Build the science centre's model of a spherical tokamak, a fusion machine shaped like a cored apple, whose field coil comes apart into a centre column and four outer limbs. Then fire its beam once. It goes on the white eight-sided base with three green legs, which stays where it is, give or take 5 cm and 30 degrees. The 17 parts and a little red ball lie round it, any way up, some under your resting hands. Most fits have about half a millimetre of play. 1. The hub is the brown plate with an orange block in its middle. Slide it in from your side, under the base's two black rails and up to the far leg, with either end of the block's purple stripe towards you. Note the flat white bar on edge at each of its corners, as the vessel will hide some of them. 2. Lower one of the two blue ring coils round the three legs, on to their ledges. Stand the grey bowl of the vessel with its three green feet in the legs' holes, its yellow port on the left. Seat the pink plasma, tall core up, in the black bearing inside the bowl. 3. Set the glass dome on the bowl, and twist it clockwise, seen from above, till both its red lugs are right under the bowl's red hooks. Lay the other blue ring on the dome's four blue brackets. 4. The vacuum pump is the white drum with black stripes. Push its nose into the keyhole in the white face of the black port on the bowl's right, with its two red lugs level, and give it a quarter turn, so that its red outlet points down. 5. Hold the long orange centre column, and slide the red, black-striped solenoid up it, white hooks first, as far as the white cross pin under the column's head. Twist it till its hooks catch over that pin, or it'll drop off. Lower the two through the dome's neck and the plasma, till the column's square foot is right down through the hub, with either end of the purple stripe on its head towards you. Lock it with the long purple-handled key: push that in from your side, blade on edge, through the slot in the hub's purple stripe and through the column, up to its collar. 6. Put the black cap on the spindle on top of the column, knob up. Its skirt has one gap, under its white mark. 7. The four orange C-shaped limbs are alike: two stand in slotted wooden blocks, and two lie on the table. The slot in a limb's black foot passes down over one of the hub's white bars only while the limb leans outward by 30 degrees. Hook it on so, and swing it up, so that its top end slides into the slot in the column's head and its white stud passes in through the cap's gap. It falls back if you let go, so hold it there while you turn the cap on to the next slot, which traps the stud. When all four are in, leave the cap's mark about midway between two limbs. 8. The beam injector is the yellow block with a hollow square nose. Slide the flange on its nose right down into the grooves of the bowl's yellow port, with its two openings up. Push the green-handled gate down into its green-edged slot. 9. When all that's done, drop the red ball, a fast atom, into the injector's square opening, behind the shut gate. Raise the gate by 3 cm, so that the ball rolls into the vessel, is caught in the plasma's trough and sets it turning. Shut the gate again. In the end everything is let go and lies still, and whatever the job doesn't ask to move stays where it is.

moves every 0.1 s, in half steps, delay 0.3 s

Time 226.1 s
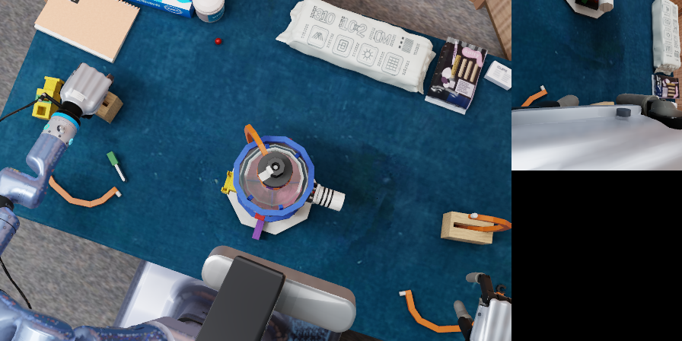C581 R597769241465576554528453584041e595703173 L412825346501600501552499586056e378756243

L501510496
L501506496
L501504497
L501504496
